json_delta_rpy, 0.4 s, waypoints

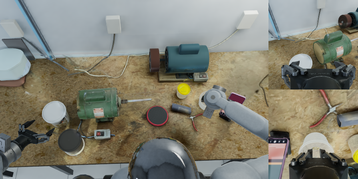R 483 -371 64, 38 -20 -90, 48 88 1, 21. L 303 456 280, 74 -30 -60, -39 -92 -1, 102. Camera -41 46 1210, 48 0 -88, -3 -100 -2

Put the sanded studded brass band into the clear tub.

{"right": {"position": {"x": 9.6, "y": -4.4, "z": -24.4}, "rotation": {"roll": 0.0, "pitch": 0.1, "yaw": 0.0}, "grip": 0.18}}
